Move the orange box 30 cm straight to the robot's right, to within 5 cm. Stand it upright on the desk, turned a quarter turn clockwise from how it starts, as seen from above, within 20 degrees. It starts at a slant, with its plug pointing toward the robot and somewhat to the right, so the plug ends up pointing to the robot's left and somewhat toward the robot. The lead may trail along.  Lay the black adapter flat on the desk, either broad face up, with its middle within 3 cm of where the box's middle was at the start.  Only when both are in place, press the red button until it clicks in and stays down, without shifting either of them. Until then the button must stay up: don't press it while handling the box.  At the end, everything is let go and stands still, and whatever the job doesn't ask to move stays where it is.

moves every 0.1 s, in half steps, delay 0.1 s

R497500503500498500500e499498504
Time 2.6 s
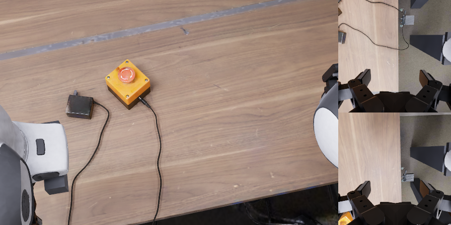C568 R565693321500600498517498402085e588605207 L444693292500600498517498402085e466606178

R493498513500492500500e499494514
R484494525500482498500e497486530
R475494539500472498500e493480548
R466494552500466498500e490478561
R459496560500460498500e487476573
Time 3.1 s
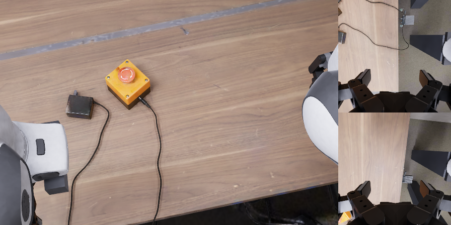C568 R560692328501600499537499407085e586602215 L444693292500600498517498402085e466606178

R449498568498452498500e483476584
R438502574498446498500e479480594
R426510580498442498500e473484600
R418518580500440498500e466492603
R410526580500438498500e459500606
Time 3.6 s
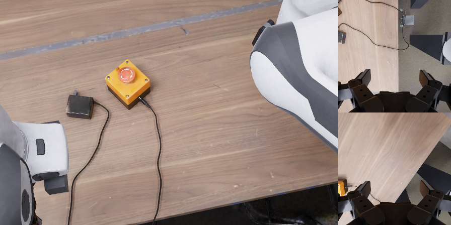C568 R542694347503600500578497438085e580599238 L444693292500600498517498402085e466606178

R404532579498434500500e455508607
R397542575498432500500e450516610
R390550569498434500500e445526604
R388558558498434500500e443534596
R387564552498436500500e440542591
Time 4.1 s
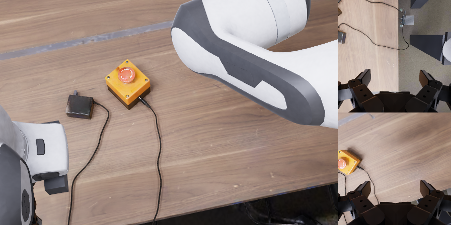C568 R514706364503600500600497498085e567603264 L444693292500600498517498402085e466606178

R391568545498440502500e440548583
R397570536498442502500e444550573
R402568525498446502500e447552562
R412566519500450502500e451550552
R423562513500456502500e455548543
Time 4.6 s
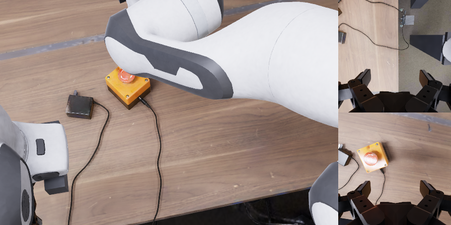C568 R487725371501600500587499550085e553615282 L444693292500600498517498402085e466606178

R436556510500464502500e463544535
R449544507500472502500e469538526
R462532504500480502500e479528518
R479518501500488500500e488516509
R494506501e497506505
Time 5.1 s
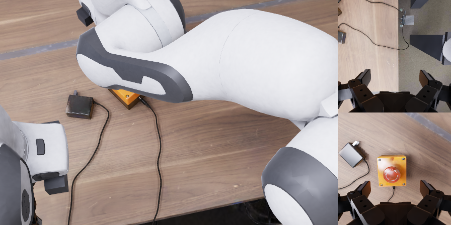C568 R475735372500600500573500569085e546624288 L444693292500600498517498402085e466606178

hold
hold
hold
hold
R494526499
R488550499
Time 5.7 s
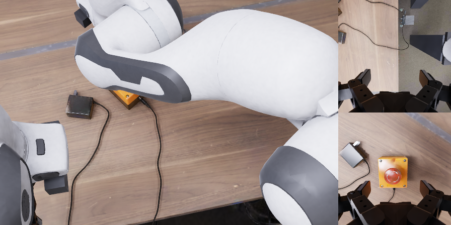C568 R474736372500600500572500569085e545625290 L444693292500600498517498402085e466606178

R489568502
R495564505
R501552504
R500550502
R498542502
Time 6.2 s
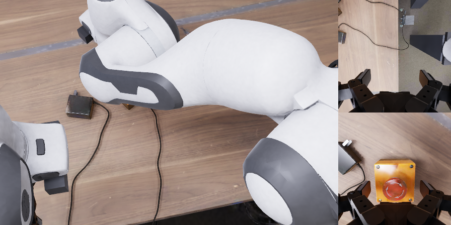C568 R473752371500600499572500569085e542631293 L444693292500600498517498402085e466606178

R497530503
R499512504
R499506504
R500504502500500500460
R500504502500500500460
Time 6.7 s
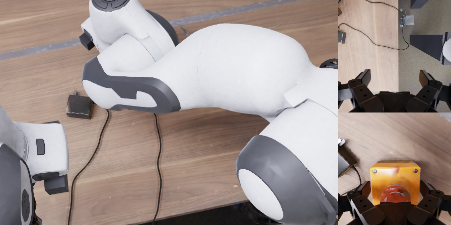C568 R473756371500600499572500569082e541634295 L444693292500600498517498402085e466606178

R500502502500500500460
R499500504500500500460
R500502502500500500460
R500500502500500500460
R500500502500500500460
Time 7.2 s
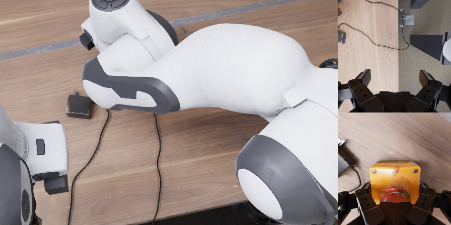C568 R473756371500600499572500569069e541634295 L444693292500600498517498402085e466606178

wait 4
R500490500
R498478500
R500448500
R504428499
R511428498
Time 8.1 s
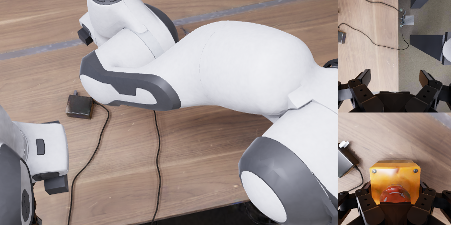C568 R473748372500600500572500569069e542631293 L444693292500600498517498402085e466606178

R515444499
R511476498
R502494498
R499502496
hold
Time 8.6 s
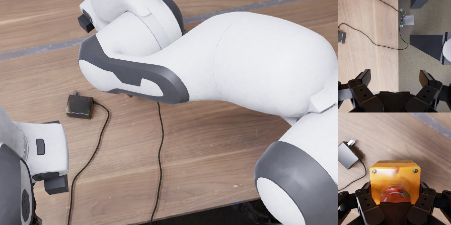C568 R475741372501600499572500569069e545626291 L444693292500600498517498402085e466606178

hold
hold
hold
hold
hold
hold
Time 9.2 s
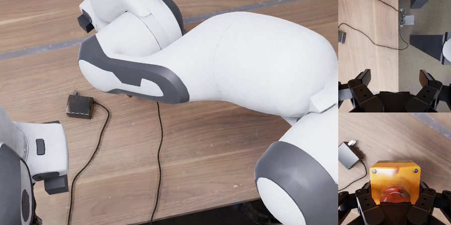C568 R475741372500600499572500569069e545626290 L444693292500600498517498402085e465606180

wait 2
R516500504500508500490 L501508515
R529500507500516500490 L500516527500502500500
R555498513500526500490 L501530549500506500500
R565498513500534500490 L502534562500506500500
R543500508500522500490 L502522544
R541500507500522500490 L501522541500504500500
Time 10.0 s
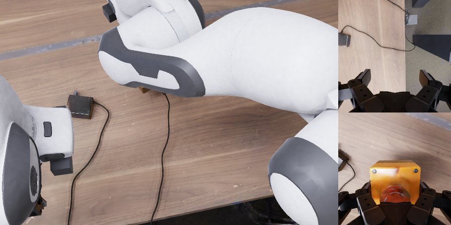C568 R488740375500600499586501552069e549623290 L444699303500600498514498401085e463601190

R547500509500530500490 L501524549502506498500
R549498511502520498490 L502526544
R547498511502522500490 L502528546500504500500
R547500509500532500490 L501524549
R545502508500522498490 L501522541500504500500
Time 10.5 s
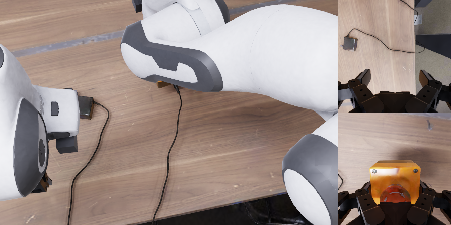C568 R499740377499600499596501528069e552620288 L444705313500600500510500401085e461599204

R549498511500520500490 L500530545
R547498509500530500490 L500526553502506500500
R543498508500522500490 L500520543
R549498511500520498490 L500528543500504500500
R549500509500530500490 L499526549500504500500
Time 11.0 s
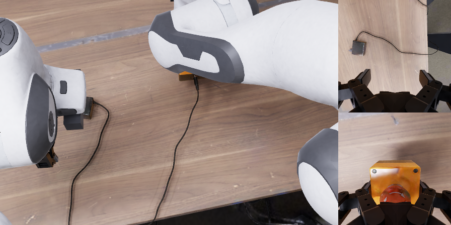C568 R511740380499600499600501507069e556618288 L444712324501600499506499400085e458598219

R545500510500522500490 L500522543
R547498511502522500490 L500530545500504502500
R547498511500530500490 L499528549502506500500
R543500508500520498490 L501524541
R547500511500522500490 L500530545498504500500
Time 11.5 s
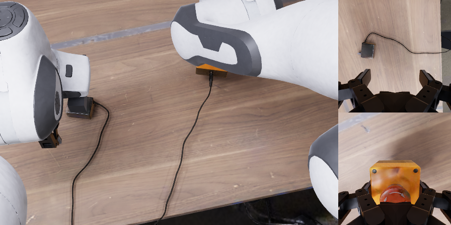C568 R525740383500600499599500483069e559617287 L444720336501600499502499400085e456600232

R549502511500530500490 L501530549500506500500
R543502510500520498490 L501524541
R546508513500522498490 L501534541500504500500
R547514511500532500490 L500534545
R543514510500522500490 L500528537502504500500
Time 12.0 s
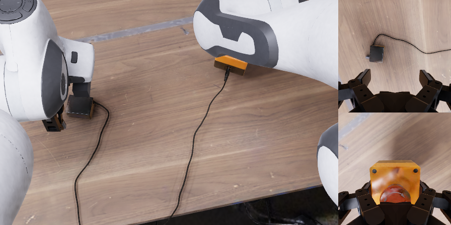C568 R536741385499600499591500458069e561617288 L445727347501600500499500400085e454604245

R540526511500520500490 L500538537
R529534509500528500490 L500536537502506500500
R529534509500522498490 L500534535
R519530506502520498490 L502536529500504500500
R503524505502524500490 L499526520
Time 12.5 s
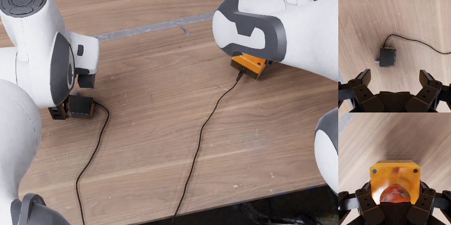C568 R545749387499600499580500440069e561619292 L445736355501600500495500400085e453610256

R503528503500522500490 L499526520500504502500
R507520504500512498490 L499520514
R503508505500508498490 L500514510
R499506504500508500490 L499512506502502500500
R502510502500508500490 L501518506
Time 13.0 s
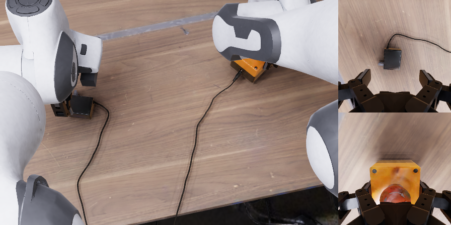C568 R546753387499600499572500430069e560621293 L445741358500600500492500400085e453613260

R503512503500508498490 L500520508500504500500
R501506504 L499510506
R500508502 L498508508
R501512504 L499512504500502500500
R503516503 L499514506
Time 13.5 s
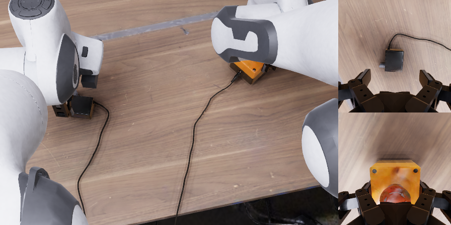C568 R546756387500600499569500428069e559622294 L445744359500600500490500400085e452614262

R501510504 L499508504
R500502502
hold
hold
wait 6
R500502500500502500516 L508510500500504500483
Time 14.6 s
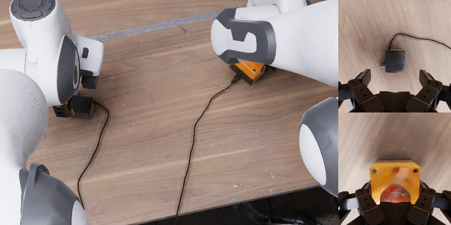C568 R546757388500600500569500428069e559623295 L445745359500600500490500401085e452615264

R500502500500502500516 L515518499500506500483
R500502500500500500516 L515534499500504500487
R500498502500500500512 L510542500502504500500
R500484502 L504552501
R500474500 L502560500
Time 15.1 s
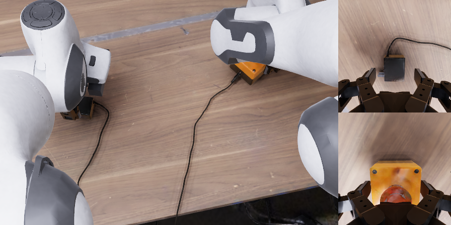C568 R546757388500600500569500427084e559622294 L448754359501600500486501401068e452618267

R501448496 L500550502
R503430497 L497536505
R503424495 L499514506
R503434495 L499508504
R503464497 L500504502
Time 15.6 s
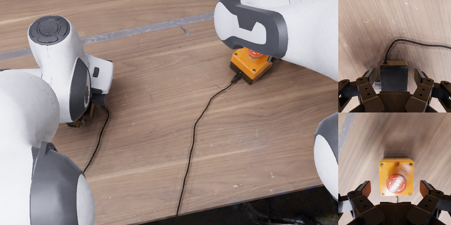C568 R546741388499600500569500427085e561617289 L448762359501600501486501401068e451622271

R503474497 L500502502500500500460
R502472498 L498500502500500500460
R502476498 L498490502500500500460
R503486497 L500482500500500500460
R505502497 L500484500500500500460
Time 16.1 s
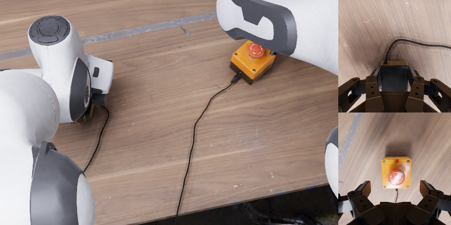C568 R546736388499600499569500427085e562615286 L447761359501600501486501401043e451622271

L502486498500500500460
L504490499500500500460
L506484501500500500460
L506482501
L506486499
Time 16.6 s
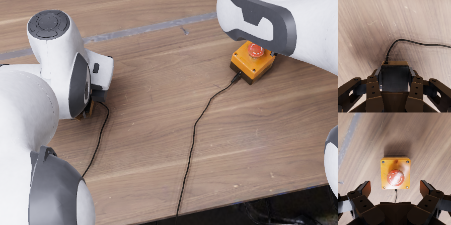C568 R546736388500600500569500427085e562615286 L448757359500600501485501401043e452620269

L506486499
L504492499
L502496500
hold
hold
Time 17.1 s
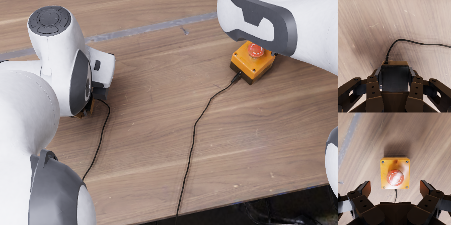C568 R546736388500600500569500427085e562615286 L449756359500600501485501401043e453619268

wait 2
R500500500500500500483 L519498508
R500502500500500500483 L537496517
R500504500500500500469 L560496524
R500504500500500500478 L566496527
R500504500500500500486 L556498525
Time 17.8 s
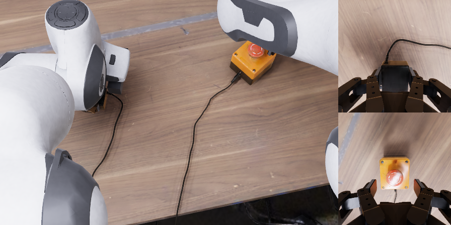C568 R546736387500600499569500427056e562615286 L460755364501600501485501401043e456621270

R500504502500500500478 L554504525
R500506502500500500483 L556512525
R500506502502500500486 L556516525
R499506504502500500478 L541524520
R500506502500500500483 L524530514
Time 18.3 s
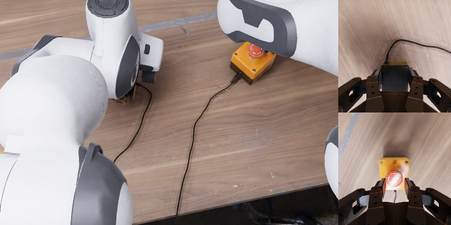C568 R547737388500600500569500427032e562615286 L474758369501600501485501401043e461626275

R500506502500500502468 L509528506
R500506502500500502478 L505520505
R500506502500500502486 L500508502
R498504502500498500495 L498506502
R497504503 L498506502500500502516
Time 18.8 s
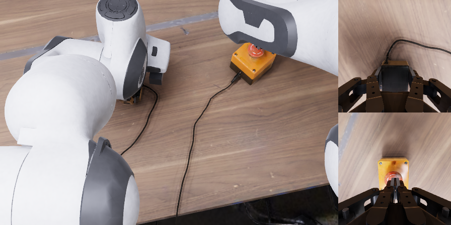C568 R547738387500600499569500427001e563615287 L476762370501600501486501401043e462629277

R497502503 L498506502500500502516
L498506500500500500516
L498502500500500500510
hold
hold
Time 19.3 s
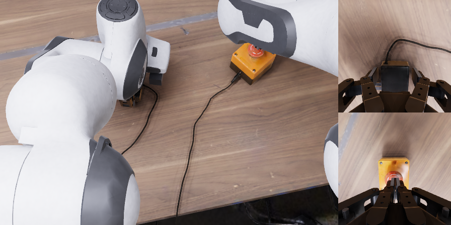C568 R547738387500600499569500428001e562615287 L475763370501600501486501401059e462629277

hold
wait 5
L500486500500500500526
L500472500500500500526
L498448500500500500522
L498440498500500500514
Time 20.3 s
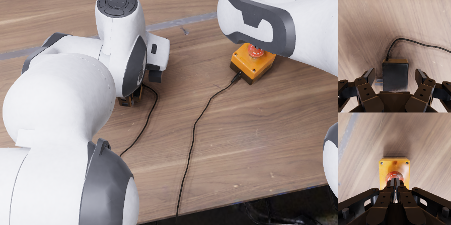C568 R547738388500600500569500428001e562615287 L475757371500600501486501401079e462626275

L498446498500500500505
L497460495
L495472493
L494476492
L497478495
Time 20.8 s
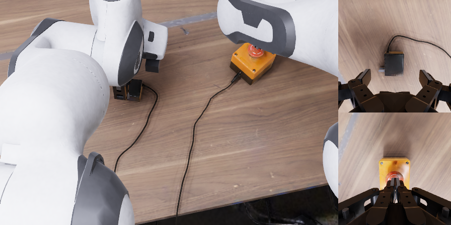C568 R547738388500600500569500428001e562615287 L473746370500600501486501401085e461621270

L498484498
L498488498
L499488496
L499486496
L499486496
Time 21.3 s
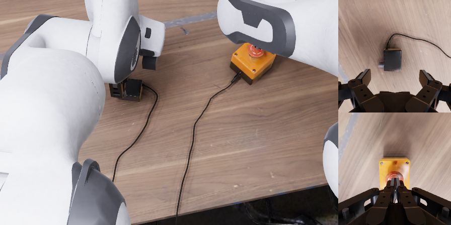C568 R547738388500600500569500428001e562615287 L473742369500600501486501401085e461619268

L498490498
hold
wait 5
R500506500
R500512500
R500514500
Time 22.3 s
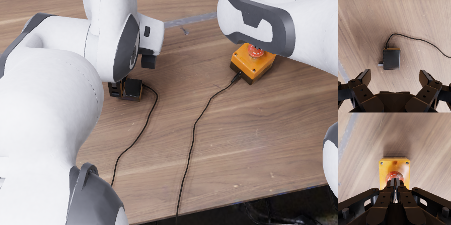C568 R547739388500600499569500428001e562616287 L473741368500600501486501401085e460618267

R500512500
R500510500
R500508500
R500508498
R498504498
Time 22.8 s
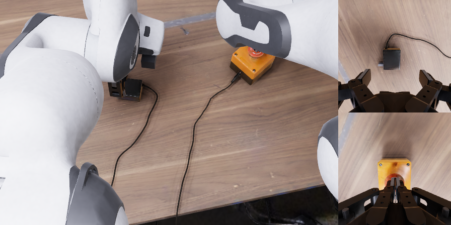C568 R547742388500600499569500428001e561617289 L473741368500600501486501401085e460618267

R498506498
R500508498
R500510498
R498512498
R498512498
R500512498
R500508500
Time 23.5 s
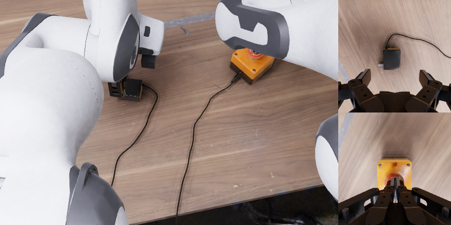C568 R547743388500600500569500428001e561617289 L473741368500600501486501401085e460618267

R500510500
R500512500
R500514500
R500516500
R500500500
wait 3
R500488500
R500476500
R500458498500500500540
R503448497498500500540
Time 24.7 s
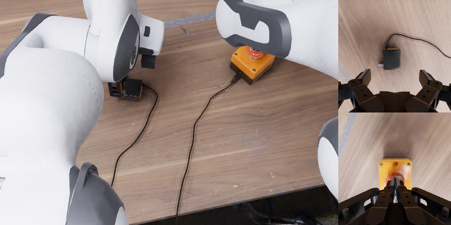C568 R546739388499600500569500428004e562616288 L473741368500600501486501401085e460618267

R503450497498500498540
R502458498498500498540
R500472498500500498540
R503480497500500500540
R505486497500500500540
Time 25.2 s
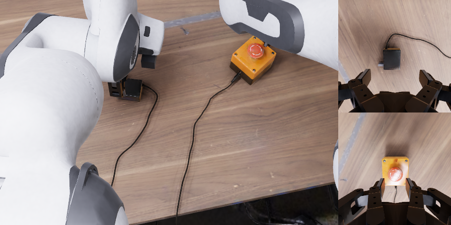C568 R546730388499600500569500428046e564613284 L473741368500600501486501401085e460618267

R503490497498500500539
R500496498498500498530
R500498498500500498522
R502500498500502498513
R502500498500502500505
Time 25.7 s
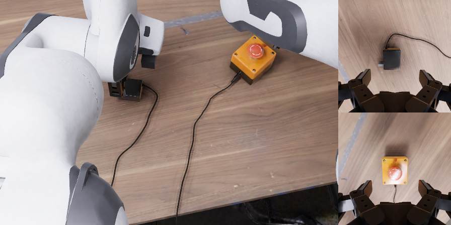C568 R546729388500600500569500428085e564612283 L473741368500600501486501401085e460618267

hold
hold
hold
hold
hold
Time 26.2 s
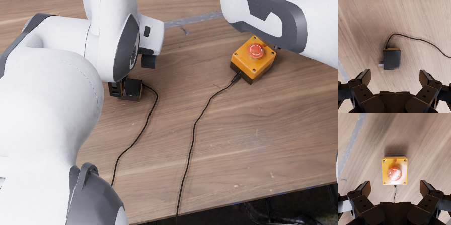C568 R547729388500600500569500427084e564612283 L473741368500600501486501401085e460618267

hold
hold
hold
hold
hold
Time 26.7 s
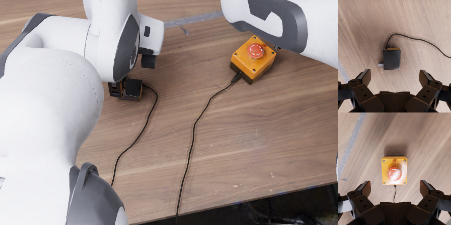C568 R547728388500600500569500427085e564612283 L473741368500600501486501401085e460618267

hold
hold
hold
hold
hold
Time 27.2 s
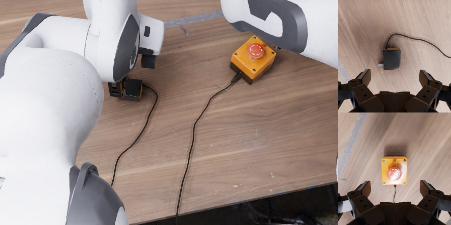C568 R547728388500600500569500427085e564612283 L473741368500600501486501401085e460618267

done
